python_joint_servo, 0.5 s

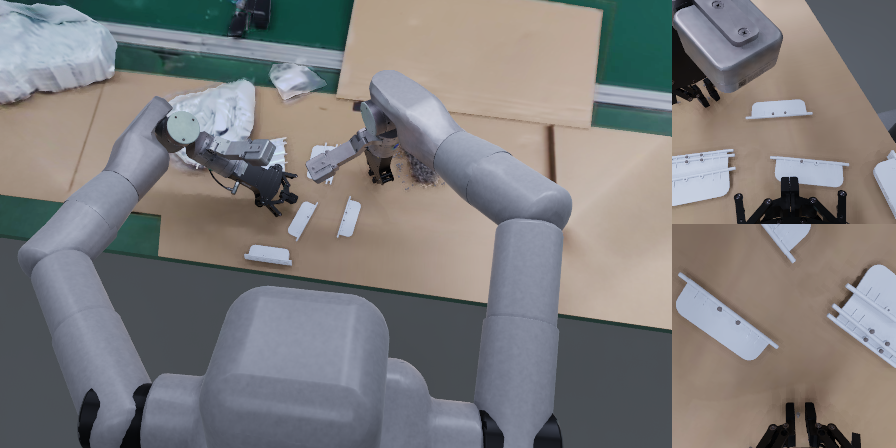R joints 91 6 -126 -53 32 9 60, 510 -75 15, -1 4 -100, 88 47 1, 10. L joints -64 37 88 -55 -45 -16 -73, 438 89 36, -22 -80 -56, -96 27 -1, 0. Camera -15 -25 1175, 34 2 -94, 7 -100 0
right.servo_j([1.588, 0.106, -2.196, -0.922, 0.560, 0.156, 1.053])
right.gripper.move(0.010)
left.servo_j([-1.125, 0.646, 1.528, -0.957, -0.779, -0.271, -1.282])
left.gripper.move(0.000)

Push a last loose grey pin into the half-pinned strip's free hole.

right.servo_j([1.574, 0.099, -2.198, -0.909, 0.558, 0.151, 1.049])
right.gripper.move(0.011)
